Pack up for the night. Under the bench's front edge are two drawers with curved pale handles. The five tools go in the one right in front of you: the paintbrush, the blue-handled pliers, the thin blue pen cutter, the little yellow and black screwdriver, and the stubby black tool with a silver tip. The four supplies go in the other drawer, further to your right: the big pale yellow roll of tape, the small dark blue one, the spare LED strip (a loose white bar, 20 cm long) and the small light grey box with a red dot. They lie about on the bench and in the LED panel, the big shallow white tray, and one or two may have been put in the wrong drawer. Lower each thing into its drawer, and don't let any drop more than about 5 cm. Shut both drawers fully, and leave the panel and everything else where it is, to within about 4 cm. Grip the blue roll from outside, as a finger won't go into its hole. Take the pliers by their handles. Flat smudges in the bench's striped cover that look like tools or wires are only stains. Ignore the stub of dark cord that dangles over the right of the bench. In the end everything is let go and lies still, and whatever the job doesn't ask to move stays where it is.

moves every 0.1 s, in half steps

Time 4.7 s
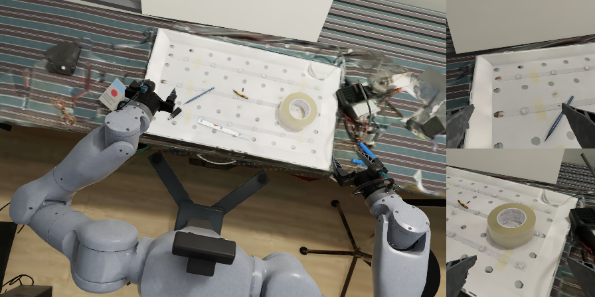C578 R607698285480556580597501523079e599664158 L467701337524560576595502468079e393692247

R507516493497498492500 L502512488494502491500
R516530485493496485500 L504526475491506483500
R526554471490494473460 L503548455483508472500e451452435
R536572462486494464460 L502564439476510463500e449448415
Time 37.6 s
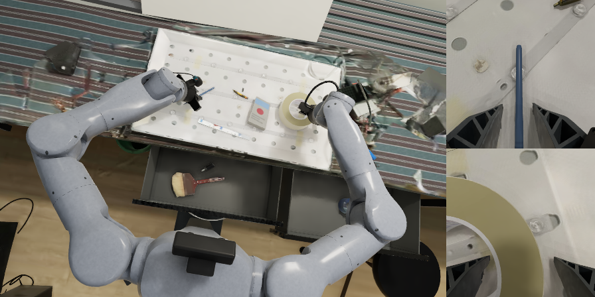C578 R600743328512597522587500451048e607667237 L496747347543586527553500415026e413664283

R500500500500500500460 L500508498
R500500500500500500460 L499508496500498502474
R500500500500500500472 L499508496500500502474
R500498500500500500471 L497506494498500502488
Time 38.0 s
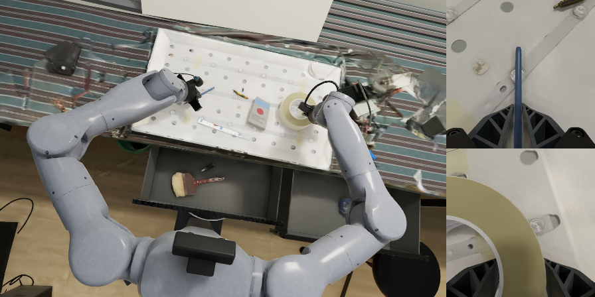C578 R600743328512597523587500451030e607667237 L496747347543586528554500416007e413664283

R500498500500500500471 L495506497498500500494
R499482496 L495506497498500500494
R497466494 L495506497498500500494
R497454496 L493486493
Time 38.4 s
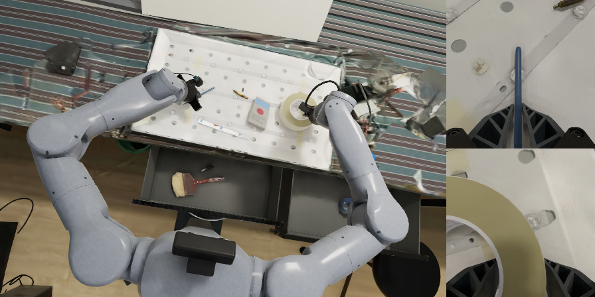C578 R600739326513597521587499451030e607666236 L496747347543586527553500416007e412663283

R498452500 L489466492
R498470502 L491452495
R499486504 L494446501e485466494
R498494502e502488500 L498464502e493474497
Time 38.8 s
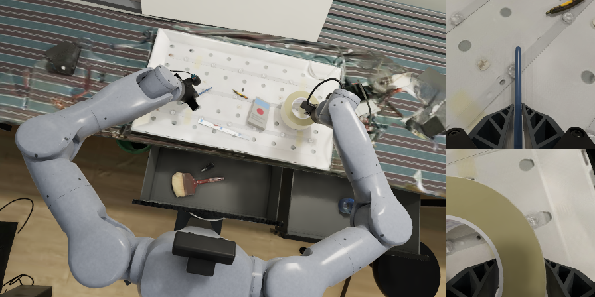C578 R600735326513597522587500451030e608664235 L494741345542587525554499416007e410660282

R498494502e502488500 L499484506
R501492504 L500494502
L502494502
L502494502
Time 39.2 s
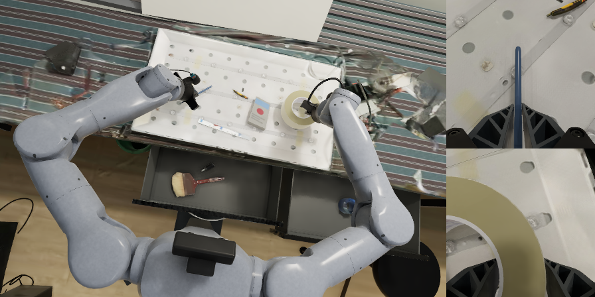C578 R600734326513597522587500451030e608663235 L494739345542587526554500416007e409659282

L502494502
L500494502
L500496502
hold
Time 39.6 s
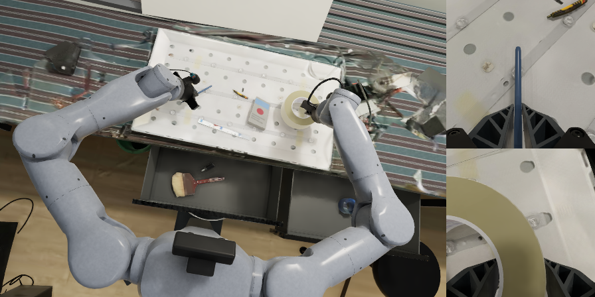C578 R599734326512597522587500451030e608663234 L494739346542587527554500416007e409658281

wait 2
R500482488498498500490 L505494481500506498494
R498466474496496501490 L508488462499510496494
R503454445504496501490 L511482431499516494494
R505450420511496502490 L511482407499520494494
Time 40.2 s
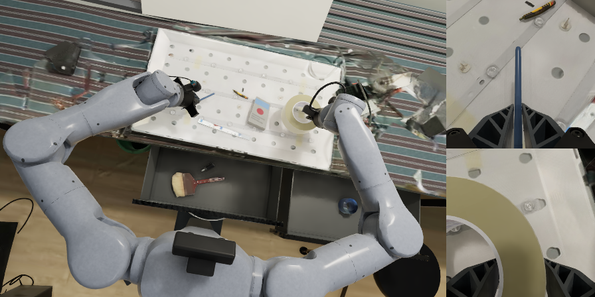C578 R598728318510597523589502454030e611660225 L496736335548585522546498411007e405658278

R516466388525500504490 L515484384499520494494
R521482371541502505490 L519486369499522492494
R530514349541508501490 L522492363497522492494
R533532345536514500490 L520500365497520494494
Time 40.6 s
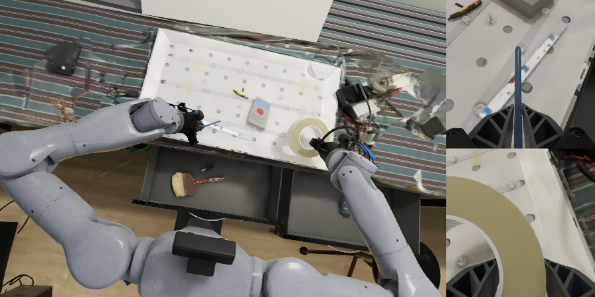C578 R600724299508587549589516456030e615656192 L500733313554583515533496406007e397657272

R531548345529514501490 L524516364497520494494
R538556350523516502490 L526530366497520494494
R543564355513516504490e427460388 L528558376494518499494
R548568360503514506490e436470419 L532580389492516501494
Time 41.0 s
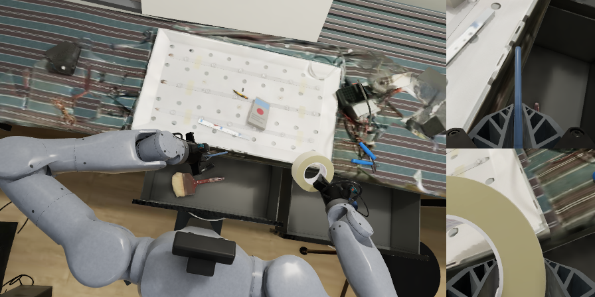C578 R607735268511575565584528454030e601645161 L506740285559581506519494402007e397662270

R553578382495510505490 L537600403492514503494
R559592393484508501490 L537612415491512508494e557574535
R554612422473500498490 L537622427491512510494e566582532
R546626450467492497490 L540622435491512508494
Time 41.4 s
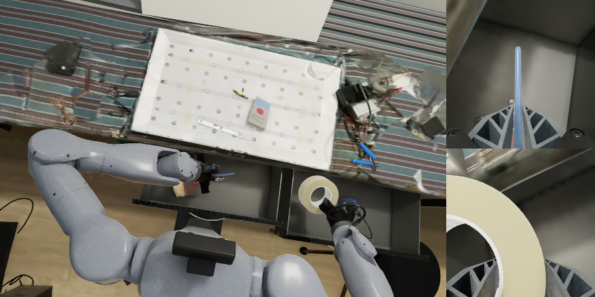C578 R618755249513583555583522448030e601645162 L514763271555583498511490401007e408675277

R529636481465482496490 L540626445489512508494
R516642497463476494490 L539630453489510510494
R502640514463470494490 L536628462489510510494
R497636519464468494490 L535622466489512510494
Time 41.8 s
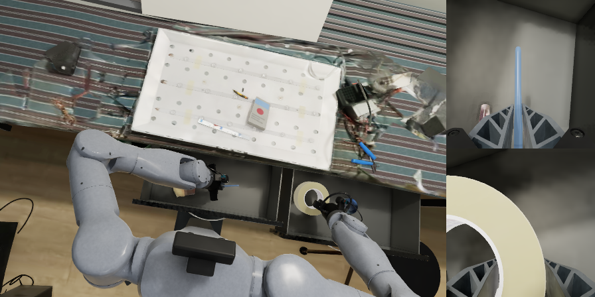C578 R623779248510593536590507456030e612654182 L522785264551585489505484401007e424688280

R493614519475476496490 L527602477495508507494
R492596513483484497490 L521584482496504503494e551552479
R495574507491490497490 L514566486e535542478
R496558501494494501490 L513552490
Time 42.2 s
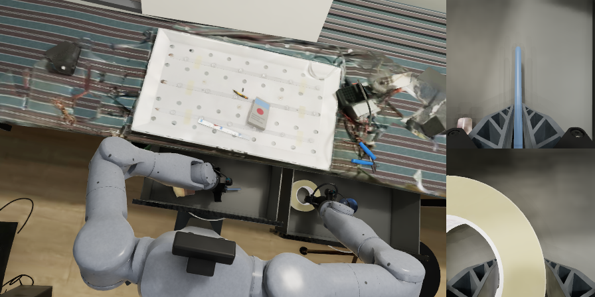C578 R623800252509596526594500467030e615665203 L527804261548586485502482402007e435698278

R497532496496498501518 L509526492500500502518
R499512494498498498518 L501508492500500502518
R499506494498500500514 L499502494500500500513
R499506492 L499502494
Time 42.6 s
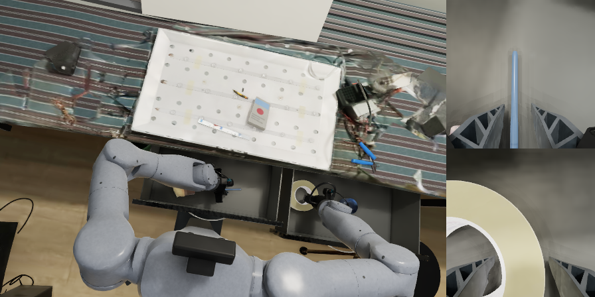C578 R623802252508596525594500467046e615668206 L528806260548587485502482402024e437699277

R499504492 L497504496
R499504492 L497504496
R499502494
R499502496
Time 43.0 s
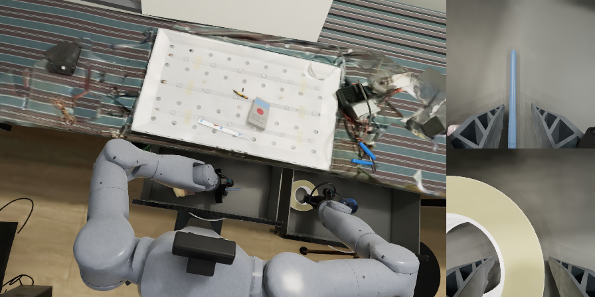C578 R623802252508597525594500467046e615667206 L527806260548587485502482402024e437699277

hold
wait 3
R499482494 L490482504
R498462490 L481466507
R496432490 L462444518498492502500
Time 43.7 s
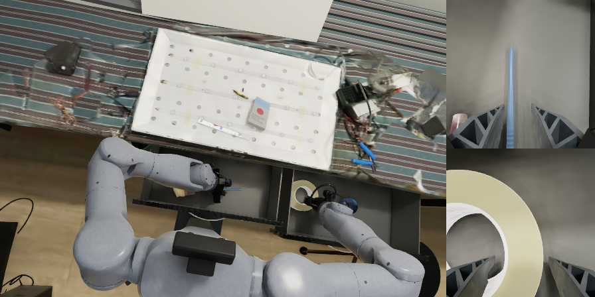C578 R621798249508597523595500468046e615664201 L524802260547587485503481402024e432697277

R494410489 L447428525499482504500
R482398503504502501500 L429418534499474506500
R474396516507502503500 L415412536497470507500
R459390535507500503533 L406414542499470506500
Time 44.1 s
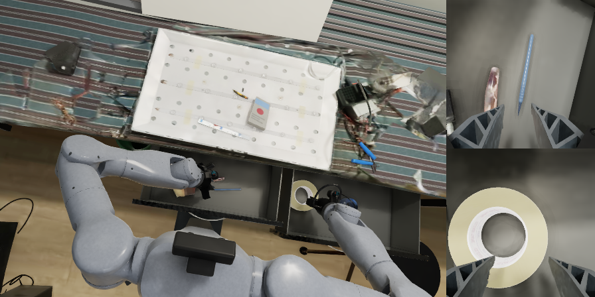C578 R616778249507597523595501469053e613656185 L508786266544589492523480405024e414687275

R450386543505500503533 L402416545499470506500
R438386557507500505519 L402420543499470508500
R435392559507500503500 L400420545501470508500e408438432
R429398562507498503500 L400422543501470506500e412438419
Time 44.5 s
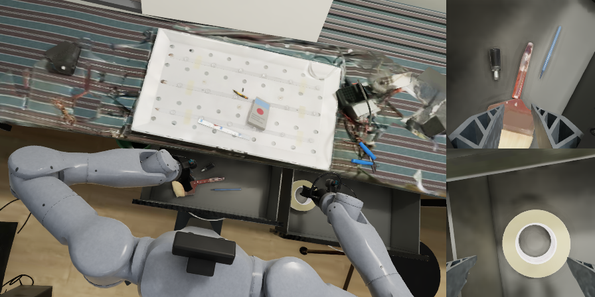C578 R603757259504597524595504469078e611654177 L487770274540592500543481412024e394673264

R426402567505498503500 L396424544499470506500
R423408574 L392428536503470504500
R418414582506494501500 L390432534506470501500
R416428595506494501500 L380452522508468499500
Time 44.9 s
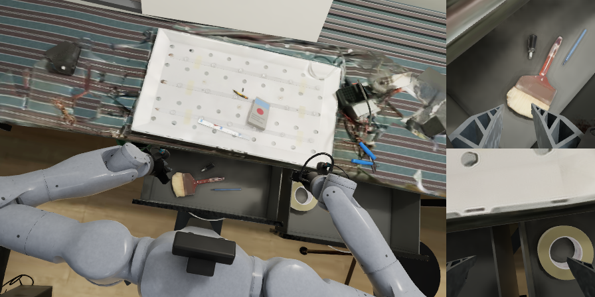C578 R588740272503597525595506468078e613655186 L465757280537592509561483423024e381660243

R418440603 L374468521512466498500
R417456611502496498500 L368484498512462498500
R420470617 L368492483516460497500
R421482623502498498500 L369494465518460499500
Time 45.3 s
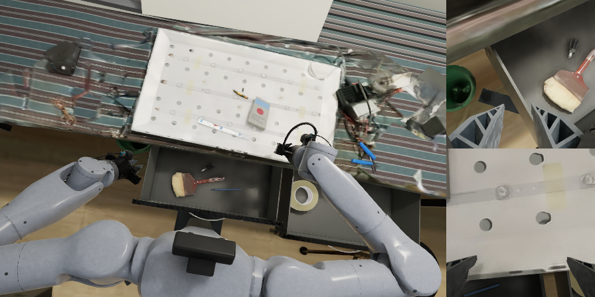C578 R573733294504597525595504468078e614657213 L439753281535589531579490440024e378646215

R423488622 L371492454518458499500e533414393
R423494622501498496500 L388490450516460501500e537422419
R427498620 L400492448515466506500
R432502606499500496500 L433492460513474504500
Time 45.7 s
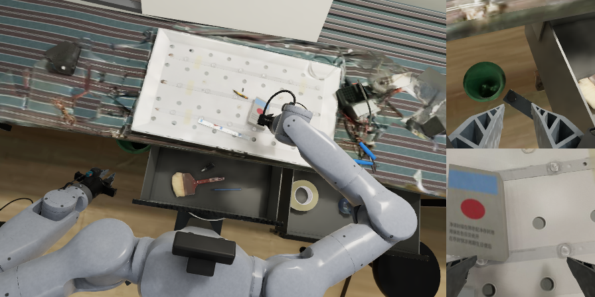C578 R560732317507597525595502467078e605658240 L418750273523583551592498461024e385633199

R443506595e433488596 L450494470507480505500
R457506568500502498500e446486568 L477496486502490502500
R474502549 L495500495
R486502525
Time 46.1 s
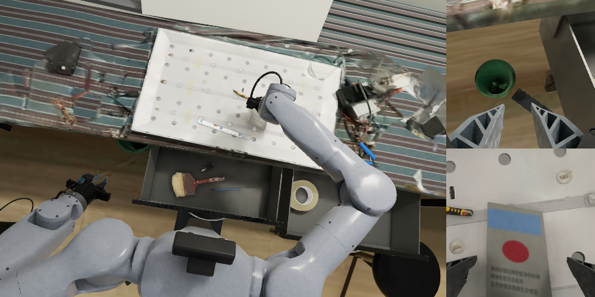C578 R553733330509597524594500466078e596657253 L413750270519582554595500467024e387631195

R493500507
hold
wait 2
R501512504500498500500
R501522508
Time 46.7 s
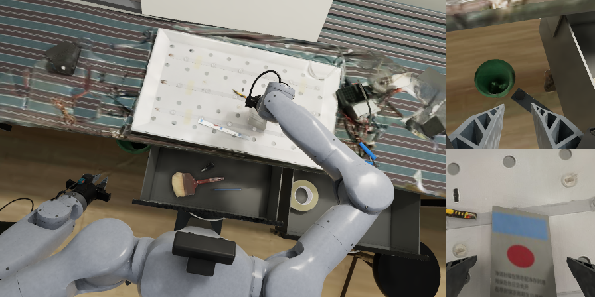C578 R552735331508597525594500467078e595658254 L413750270519582554595500467024e387631195

R503526508
R503524506
R503526506
R503526506
